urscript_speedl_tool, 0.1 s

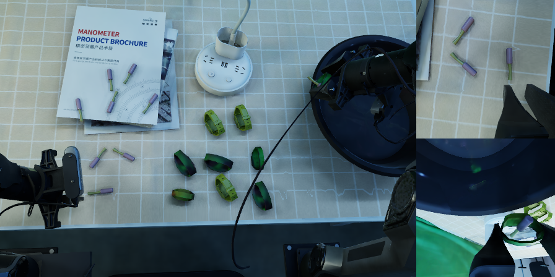R 294 703 354, -42 87 25, -52 -1 -85, 51. L -197 805 142, 41 91 7, 16 0 -99, 22. Camera 851, 8 95 31, 100 -9 0

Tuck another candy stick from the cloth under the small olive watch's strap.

speedl(in_tool([0.129, -0.177, 0.009, 0.10, 0.03, 0.18]), a=5) # right
rq_move(151) # right
speedl(in_tool([0.000, 0.000, 0.000, 0.00, 0.00, 0.00]), a=5) # left
rq_move(196) # left
